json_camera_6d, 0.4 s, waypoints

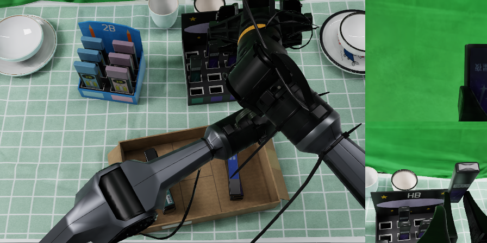R 121 -178 644, 14 -55 82, 98 -4 -19, 65. L 135 -202 746, 2 -88 47, -98 8 19, 22. Camera 851, -1 -39 -92
{"right": {"position": [0.121, -0.178, 0.644], "rotation": [-0.138, -0.832, -0.537, 0.980, -0.038, -0.195], "gripper": 0.065}, "left": {"position": [0.135, -0.202, 0.746], "rotation": [0.202, 0.463, 0.863, -0.979, 0.078, 0.188], "gripper": 0.022}}

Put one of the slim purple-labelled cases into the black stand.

{"right": {"position": [0.121, -0.179, 0.644], "rotation": [-0.138, -0.832, -0.537, 0.980, -0.038, -0.193], "gripper": 0.065}, "left": {"position": [0.135, -0.205, 0.738], "rotation": [0.200, 0.437, 0.877, -0.980, 0.080, 0.183], "gripper": 0.000}}
